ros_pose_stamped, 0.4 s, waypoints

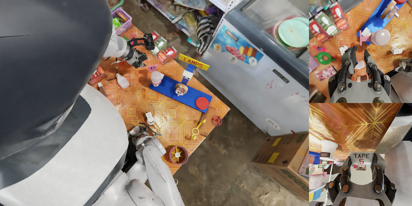R 133 -39 48, 7 54 -84, -99 10 -1, 62. L 385 150 198, 43 -28 -86, -51 -86 2, 17. Camera 128 -177 925, 20 19 -96, 71 -71 1
right_pose: {position: {x: 0.1331, y: -0.0395, z: 0.0480}, orientation: {x: -0.643, y: 0.711, z: 0.184, w: 0.214}}
right_gripper: {position: 0.0616}
left_pose: {position: {x: 0.3850, y: 0.1504, z: 0.1983}, orientation: {x: 0.930, y: -0.252, z: 0.255, w: 0.080}}
left_gripper: {position: 0.0172}

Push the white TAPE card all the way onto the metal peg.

right_pose: {position: {x: 0.2226, y: -0.0722, z: 0.0965}, orientation: {x: -0.725, y: 0.644, z: -0.032, w: 0.242}}
right_gripper: {position: 0.0209}
left_pose: {position: {x: 0.3851, y: 0.1504, z: 0.1983}, orientation: {x: 0.930, y: -0.252, z: 0.254, w: 0.080}}
left_gripper: {position: 0.0185}
